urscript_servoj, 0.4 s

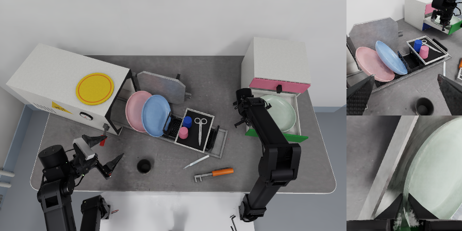R joints 3 106 81 -55 32 -20, 385 -377 101, 14 -53 -84, 31 -78 54, 4. L joints 18 39 56 -58 55 37, 201 213 292, 64 -65 -41, -71 -70 0, 85. Camera -3 3 982, 42 0 -91, 0 -100 0
servoj([0.0524, 1.8546, 1.4218, -0.9554, 0.5521, -0.3519]) # right
rq_move(242) # right
servoj([0.3216, 0.6767, 0.9695, -1.0083, 0.9553, 0.6424]) # left
rq_move(8) # left

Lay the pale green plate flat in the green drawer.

servoj([0.0545, 1.8581, 1.4096, -0.9293, 0.5576, -0.3415]) # right
rq_move(255) # right
rq_move(6) # left
